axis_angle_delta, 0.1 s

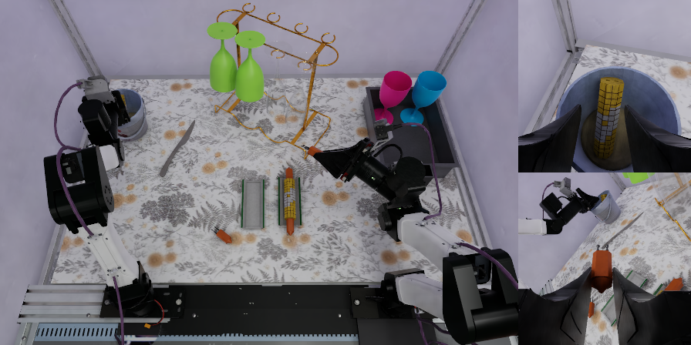R 294 -128 228, 65 75 9, 61 -45 -65, 20. L 529 449 133, 96 23 -14, 23 -97 0, 45. Camera -173 11 945, 50 1 -86, 1 -100 -1

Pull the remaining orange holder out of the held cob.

right position: 0.0 0.0 0.0; rotation: -0.66 0.33 0.68 0.1; gripper: 0.0
left position: 0.2 0.1 1.4; rotation: 0.18 -0.98 0.04 3.1; gripper: 4.5
